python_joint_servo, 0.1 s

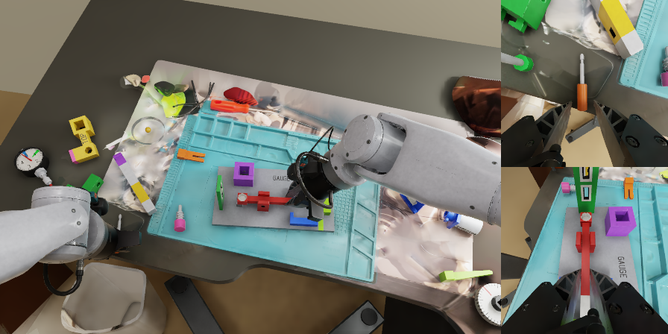R joints -8 -63 -24 -77 50 17 42, 420 13 39, -7 50 -86, 99 10 -2, 12. L joints 49 -1 -11 -119 -126 27 46, 269 343 10, 15 4 -99, 23 -97 0, 34. Camera 83 40 790, 47 7 -88, 16 -99 0
right.servo_j([-0.143, -1.094, -0.419, -1.338, 0.872, 0.303, 0.726])
right.gripper.move(0.012)
left.servo_j([0.859, -0.020, -0.187, -2.081, -2.204, 0.467, 0.809])
left.gripper.move(0.034)

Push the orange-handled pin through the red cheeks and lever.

right.gripper.move(0.000)
left.servo_j([0.860, -0.024, -0.186, -2.074, -2.201, 0.469, 0.807])
left.gripper.move(0.000)
